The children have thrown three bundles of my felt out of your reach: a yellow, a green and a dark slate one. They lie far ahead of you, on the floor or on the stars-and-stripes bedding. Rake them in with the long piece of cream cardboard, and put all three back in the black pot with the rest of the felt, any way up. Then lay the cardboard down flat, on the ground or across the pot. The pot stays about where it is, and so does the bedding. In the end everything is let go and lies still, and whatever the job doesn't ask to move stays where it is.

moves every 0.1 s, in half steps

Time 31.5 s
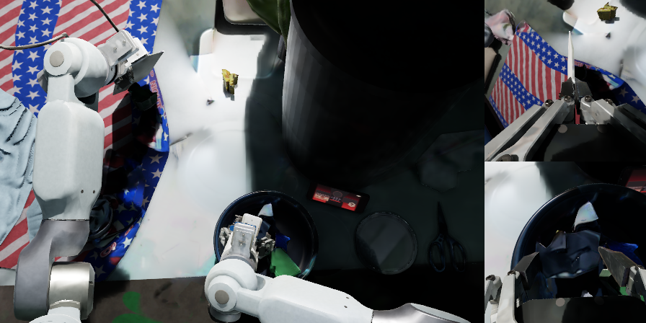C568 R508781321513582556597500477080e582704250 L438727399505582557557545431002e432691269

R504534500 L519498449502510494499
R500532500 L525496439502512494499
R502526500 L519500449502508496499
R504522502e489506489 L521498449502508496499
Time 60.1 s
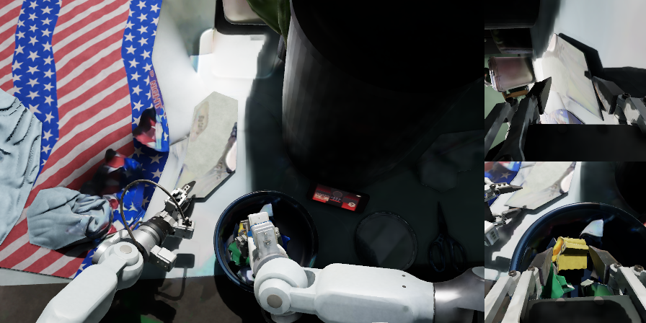C568 R509773319485582555596499527059e608688264 L469795349542551575476586456059e410694232

R529450473498490500540 L484504469479500511500
R540446470498488500537 L486494469479500511500
R517464479498492500518e535482482 L495492484490500505500
R521470477498492500507e535480478 L495490482494500504500
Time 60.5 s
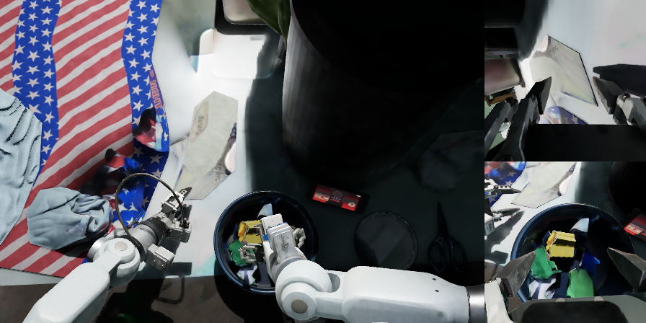C568 R515765314482583552594499533101e617681262 L467795344538561569470579446059e405691230

R534462466498490500500 L484498467490500505500
R548456462498488500500 L478496463488500505500
R524468471498490502500 L487496475492500504500
R527468473498490500500 L485484475
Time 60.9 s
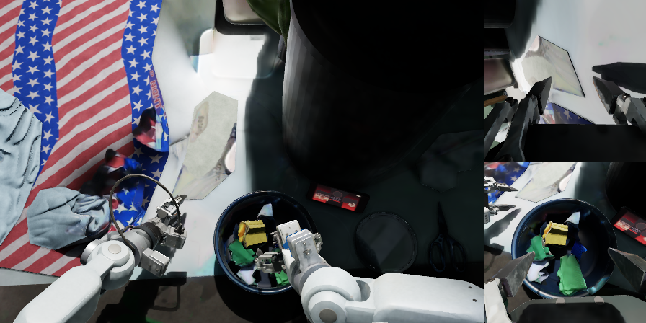C568 R523758308479584550592500540101e627673258 L464794338537567565468575442059e400687227

R534460466498486500500 L476476465
R546456462498486498500 L466474458
R528468471498490500500 L481482471
R507484486 L483466477
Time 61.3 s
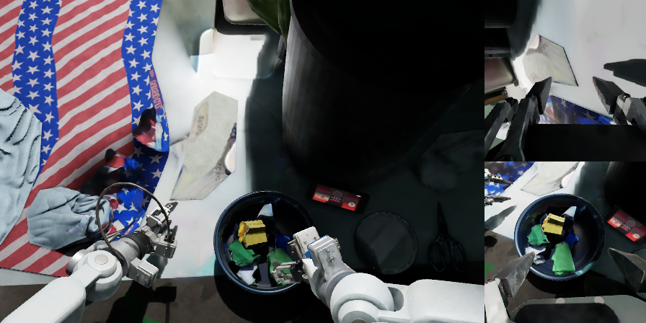C568 R530751302476585547589500546101e635664254 L459789332537567565467574441059e394681222

R498496496 L475446477
L465436476
L483458483
L491456485500500500540
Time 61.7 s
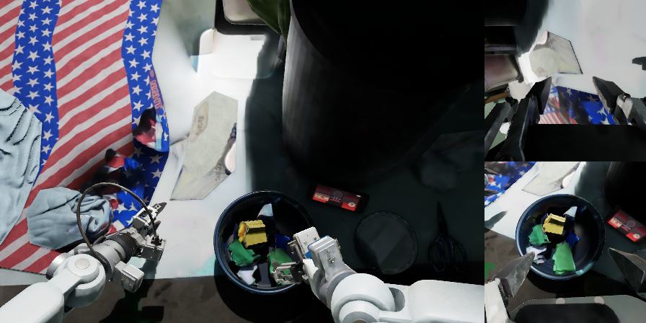C568 R530751302475585547588500547101e635663254 L454779328536567565468574442064e387673219

L487442485500500500540
L483434489500500500531
L490454491500500500513
L494462492
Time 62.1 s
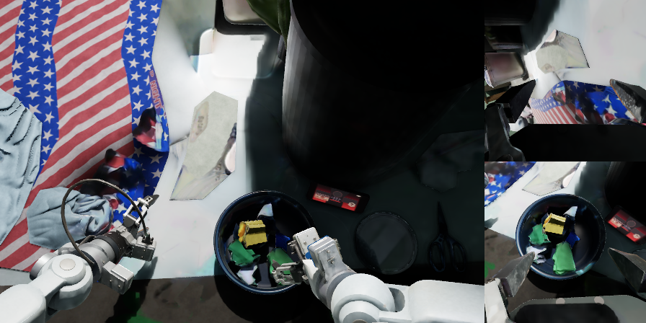C568 R530751302475585547588500547101e635663254 L451768327536567565468575442100e382665217

L492464492
L490464495e489476489
L494472496e493482490
L496480494
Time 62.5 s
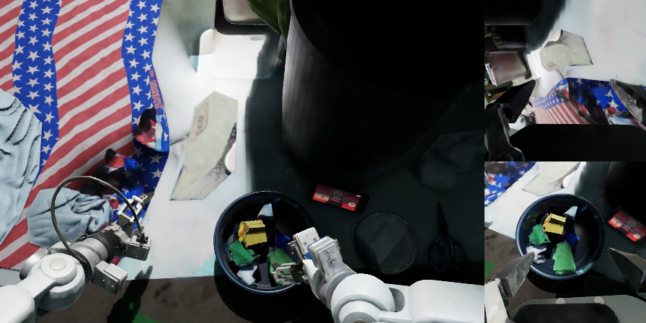C568 R530751302475585547588500547101e635663254 L450762326536567565468575442101e380660215

L496484494
L494486496
L494486496
L494486496
